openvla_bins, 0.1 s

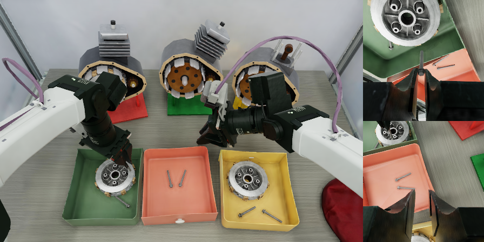R 53 34 641, -86 10 50, 24 -79 56, 18. L -150 102 665, 1 55 83, 51 -72 47, 9. Camera 709, 0 -60 -80

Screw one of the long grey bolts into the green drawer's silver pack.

128 128 128 128 128 128 50 128 129 130 128 128 129 0
